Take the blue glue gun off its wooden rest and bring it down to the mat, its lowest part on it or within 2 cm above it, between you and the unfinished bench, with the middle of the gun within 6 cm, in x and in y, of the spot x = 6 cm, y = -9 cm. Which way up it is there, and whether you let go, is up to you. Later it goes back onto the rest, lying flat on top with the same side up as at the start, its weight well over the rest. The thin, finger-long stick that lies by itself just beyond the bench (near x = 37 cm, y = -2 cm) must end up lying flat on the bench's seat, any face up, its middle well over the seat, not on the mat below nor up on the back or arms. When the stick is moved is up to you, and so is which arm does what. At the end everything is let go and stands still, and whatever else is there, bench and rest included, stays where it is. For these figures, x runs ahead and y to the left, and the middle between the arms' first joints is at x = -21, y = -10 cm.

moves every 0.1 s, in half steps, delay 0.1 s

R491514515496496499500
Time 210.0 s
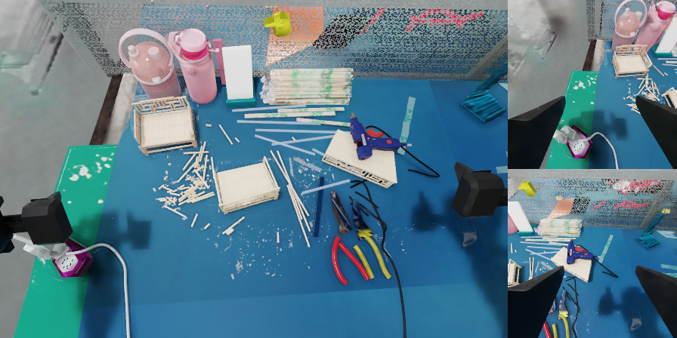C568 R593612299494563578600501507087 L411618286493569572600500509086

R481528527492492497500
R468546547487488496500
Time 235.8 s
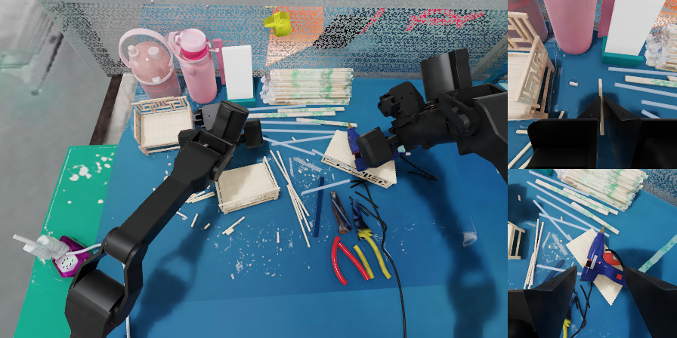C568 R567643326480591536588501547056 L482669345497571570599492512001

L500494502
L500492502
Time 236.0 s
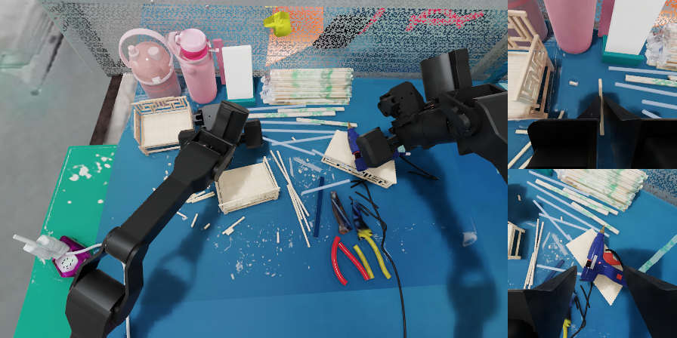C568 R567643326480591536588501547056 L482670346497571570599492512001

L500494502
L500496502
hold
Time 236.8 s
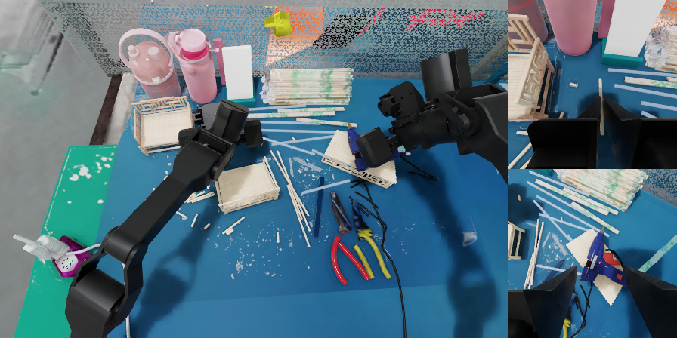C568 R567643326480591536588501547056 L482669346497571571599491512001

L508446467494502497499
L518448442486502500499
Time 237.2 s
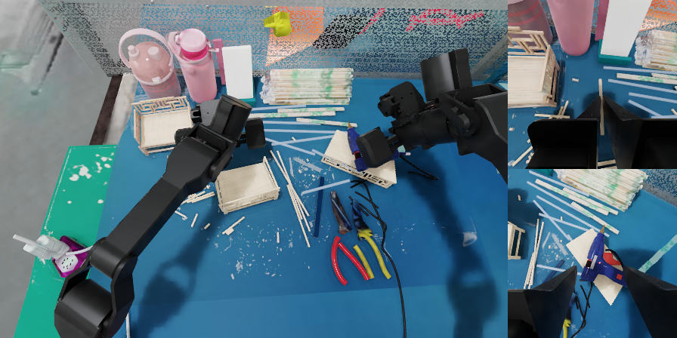C568 R567643326480591536588501547056 L484659338498575566599492511001

L539500409471502501499
L540500407471502501499
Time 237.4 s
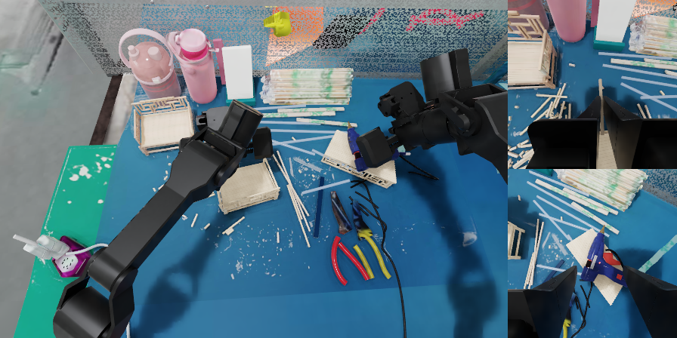C568 R567643326480591536588501547056 L488657329499581559599493511001

L536502415474504500499
L533506424478504498499
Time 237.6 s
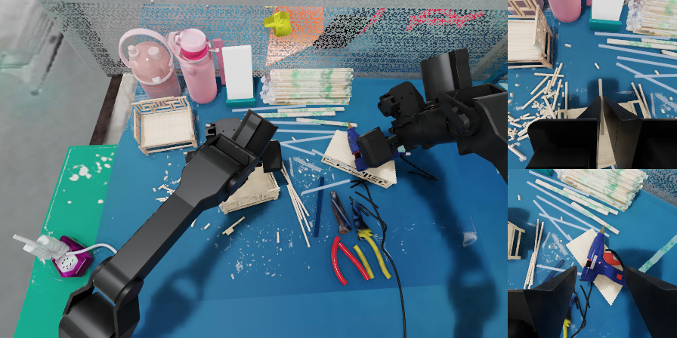C568 R567643326480591536588501547056 L492657320499586551599495511001

L520524451484502499499
L510540473489500502499
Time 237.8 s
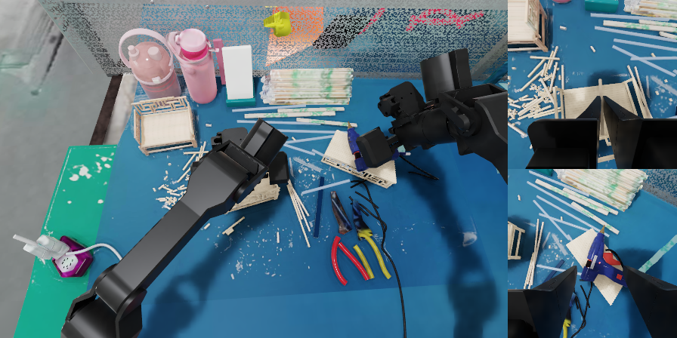C568 R567643326480591536588501547056 L495658313500589545599495510001

L504542490493498503499
L502536498
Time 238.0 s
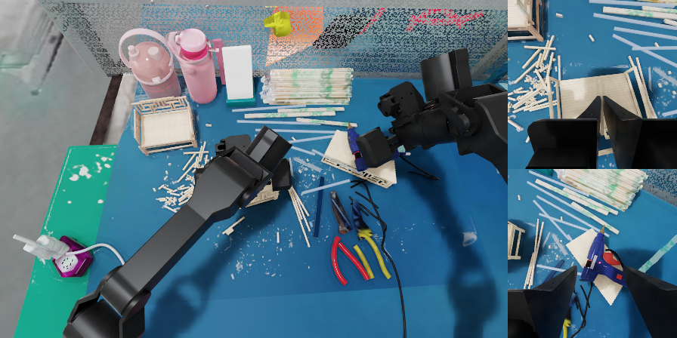C568 R567643326480591536588501547056 L496662311499591542599496510001

L500526502
L500522502
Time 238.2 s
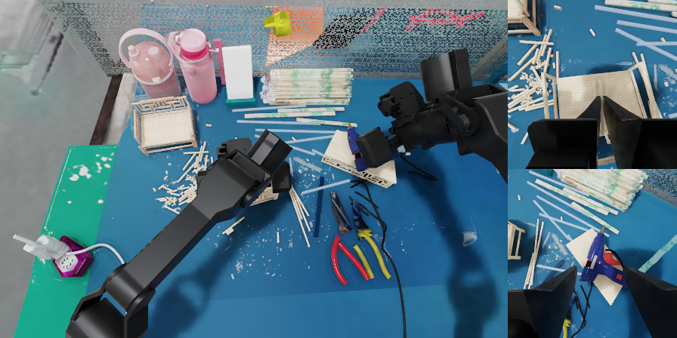C568 R567643326480591536588501547056 L496665311498591542599497511001

L500514500
L500506500
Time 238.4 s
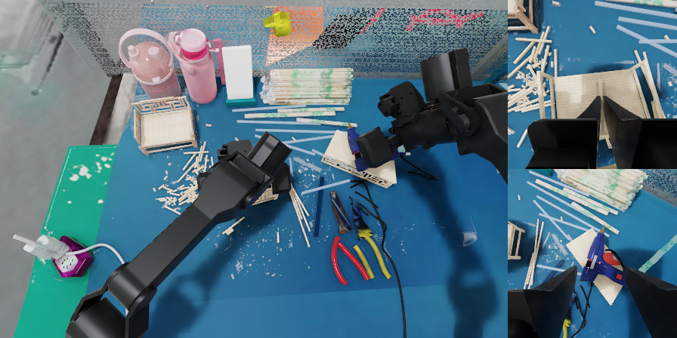C568 R567643326480591536588501547056 L496666311498591542599497511001

hold
hold
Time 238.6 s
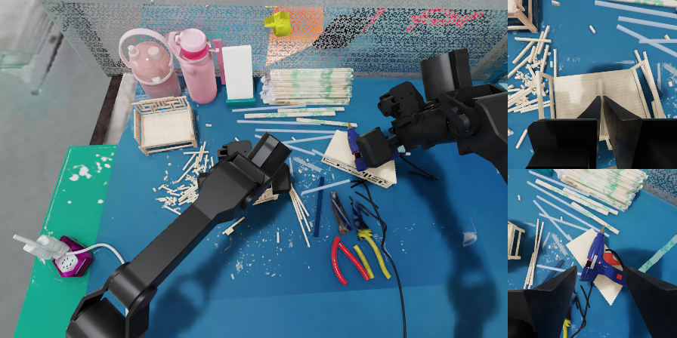C568 R567643326480591536588501547056 L496667311498591542599497511001

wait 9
L500498500502500500514
L500500500500502500509
L500500500500500500511
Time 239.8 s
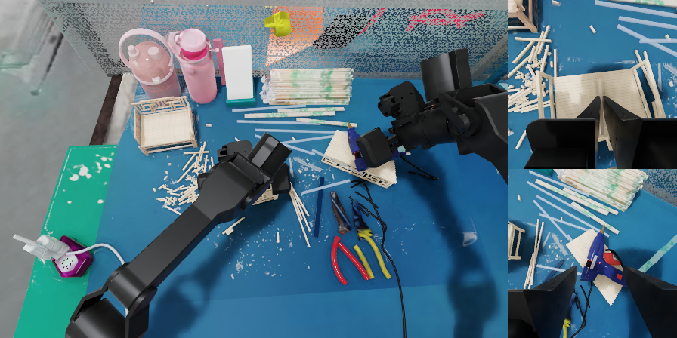C568 R567643326480591536588501547056 L496667311498591542599497511009

hold
L500478500500500500506
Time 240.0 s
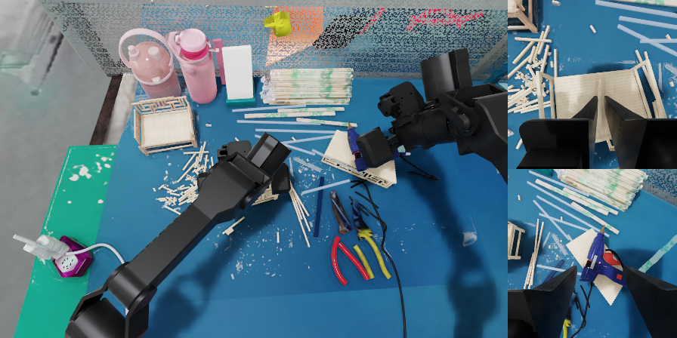C568 R567643326480591536588501547056 L496667311498591542599497511012

L500458498
L500436500507500497500
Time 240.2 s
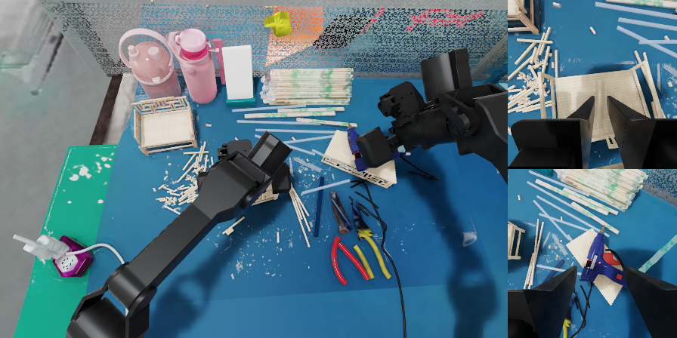C568 R567643326480591536588501547056 L496664311498591542599497511015

L500428500511500494500
L490430484505500495500
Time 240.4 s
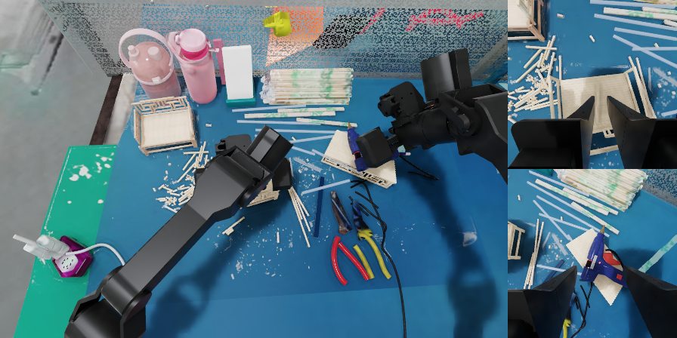C568 R567643326480591536588501547056 L496658311499590544599495511015

L482436465498500500500
L468454438493500505500
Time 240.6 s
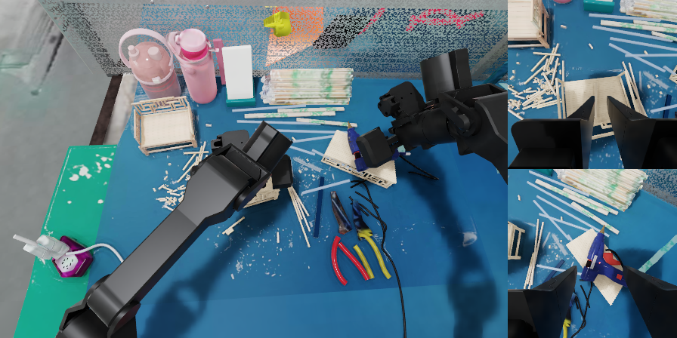C568 R567643326480591536588501547056 L495651309500589545599494511015

L460468420493500505500
L456478414
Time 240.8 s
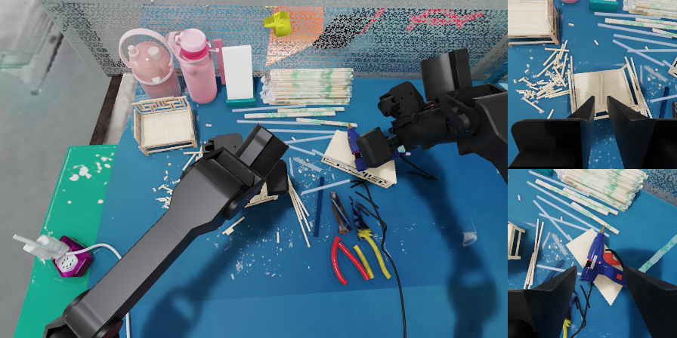C568 R567643326480591536588501547056 L491646302499590543599496511015

L457476418
L464480433
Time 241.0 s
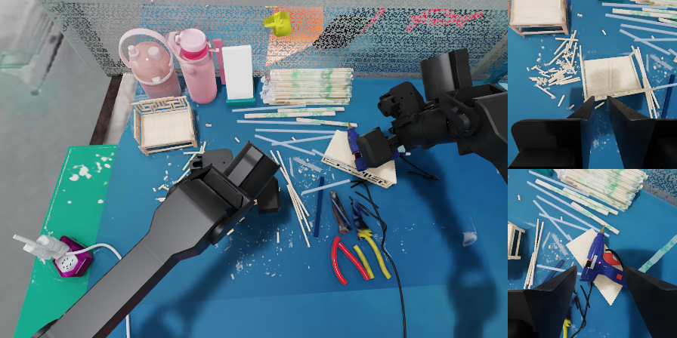C568 R567643326480591536588501547056 L487644294498591542599497511015

L472484449
L486492473
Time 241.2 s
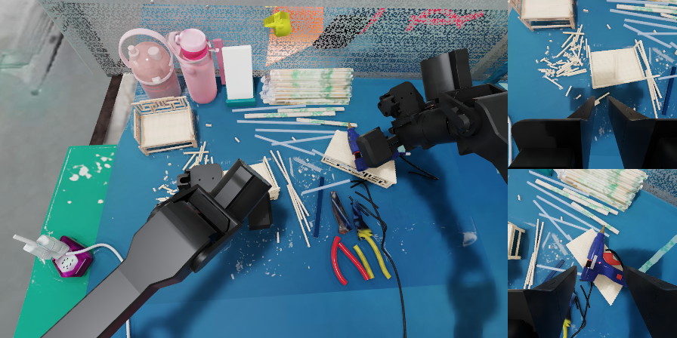C568 R567643326480591536588501547056 L484641287498591542599497511015

L495498493
hold
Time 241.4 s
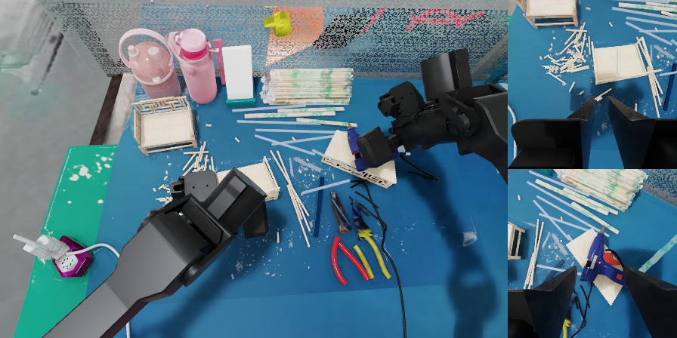C568 R567643326480591536588501547056 L483641285498591542599497511015

hold
hold
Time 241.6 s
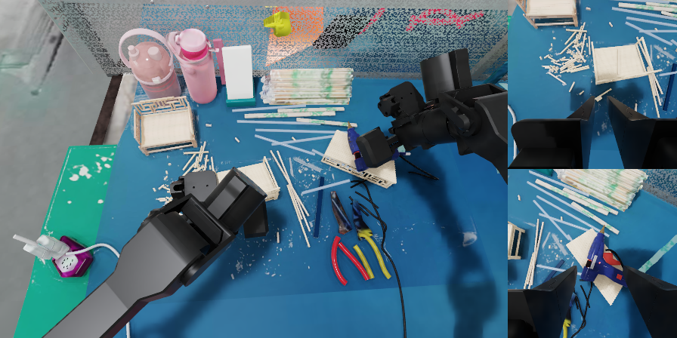C568 R567643326480591536588501547056 L483641285498591542599497511015

hold
hold
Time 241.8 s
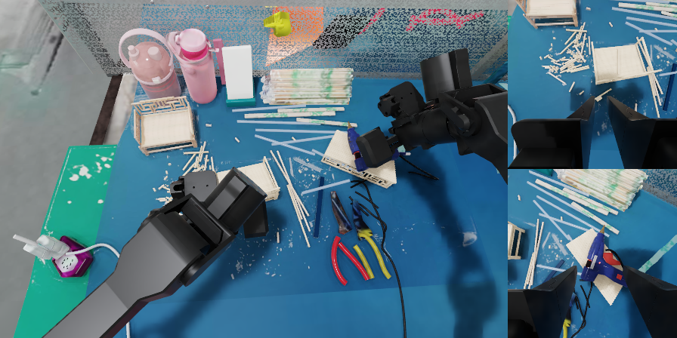C568 R567643326480591536588501547056 L483641285498591542599497511015

hold
hold
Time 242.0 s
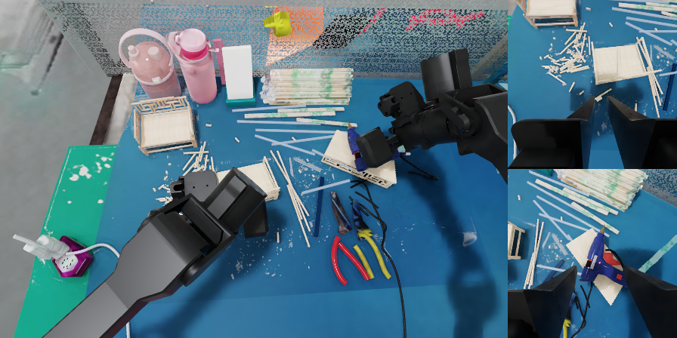C568 R567643326480591536588501547056 L483641285498591542599497511015

hold
hold
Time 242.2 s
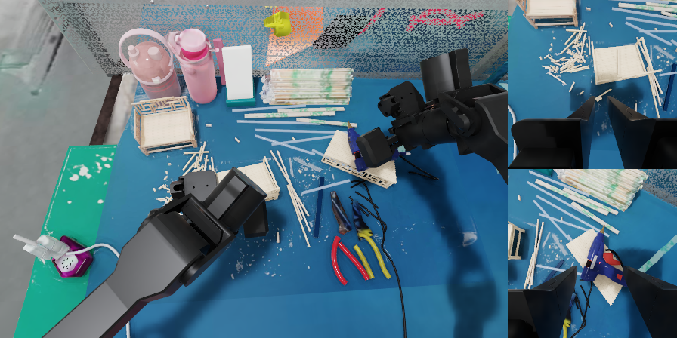C568 R567643326480591536588501547056 L483641285498591542599497511015

hold
hold
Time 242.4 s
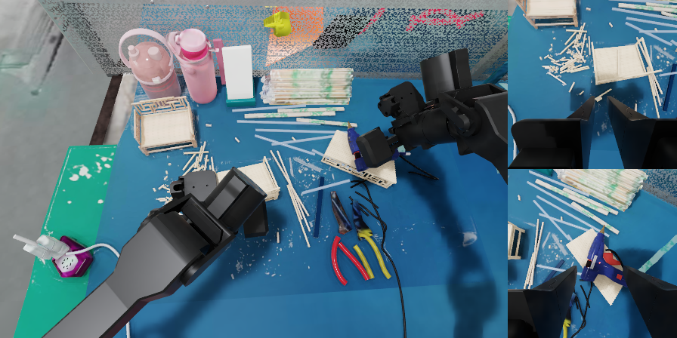C568 R567643326480591536588501547056 L483641285498591542599497511015

hold
hold
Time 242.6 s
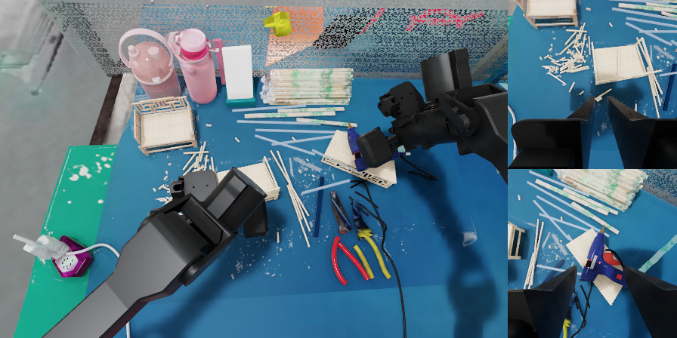C568 R567643326480591536588501547056 L483641285498591542599497511015

done
